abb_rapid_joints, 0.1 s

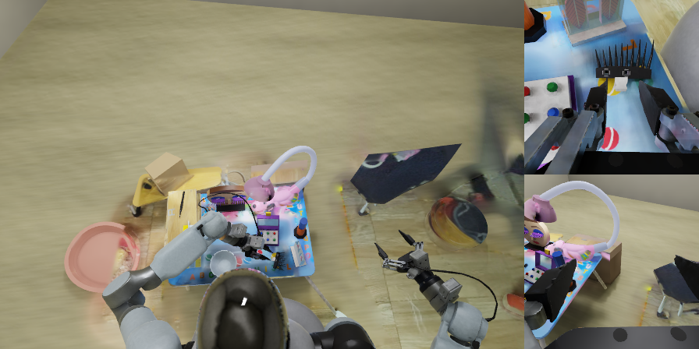R joints -114 65 98 118 45 -16 -59, 298 -449 311, 89 36 -28, 38 -92 2, 92. L joints 22 -56 31 -93 -10 20 65, 325 -64 43, -26 -67 -70, -95 31 6, 30. Camera 42 -32 1288, 47 -2 -88, -7 -100 -1
T_ROB_R: MoveAbsJ [-113.7,64.6,97.7,117.9,45.3,-16.3,-58.6], vmax, fine, tool0;
T_ROB_R: g_MoveTo 92.2;
T_ROB_L: MoveAbsJ [22.3,-56.3,31.2,-92.5,-10.0,20.1,65.4], vmax, fine, tool0;
T_ROB_L: g_MoveTo 30.0;

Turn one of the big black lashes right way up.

T_ROB_L: MoveAbsJ [23.4,-57.8,32.3,-89.9,-9.0,18.2,64.1], vmax, fine, tool0;
T_ROB_L: g_MoveTo 29.8;
